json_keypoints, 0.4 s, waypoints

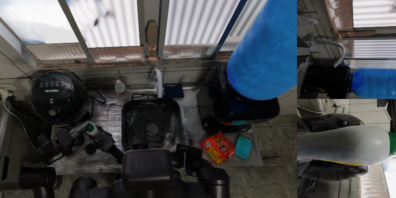R 309 270 183, 71 71 -1, 71 -71 0, 36. L 299 262 339, 58 -82 0, -82 -58 -1, 0. Camera 69 -4 1211, 36 -1 -93, -5 -100 0
{"right": {"points": [224.6, 184.8, 184.1, 289.4, 289.6, 182.7, 329.2, 249.9, 182.6]}, "left": {"points": [230.0, 359.8, 338.7, 290.8, 255.9, 338.5, 307.2, 267.4, 338.6]}}

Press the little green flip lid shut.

{"right": {"points": [224.7, 184.6, 183.4, 302.2, 276.7, 182.3, 316.4, 262.6, 182.3]}, "left": {"points": [227.6, 362.4, 348.2, 288.6, 258.6, 347.7, 304.9, 270.1, 347.7]}}
